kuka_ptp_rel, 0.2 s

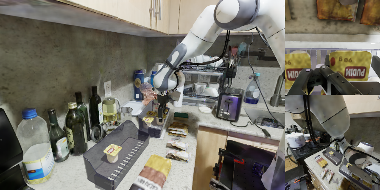R joints -16 33 -5 -114 5 146 -40, 566 -216 48, -1 0 -100, -26 97 1, 72. Camera 200 578 487, 52 -80 -31, -84 -55 1

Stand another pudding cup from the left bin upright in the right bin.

PTP_REL {A1 -0.09, A2 -0.08, A3 0.06, A4 -0.11, A5 0.14, A6 0.07, A7 -0.25}
GRIP(72.4)
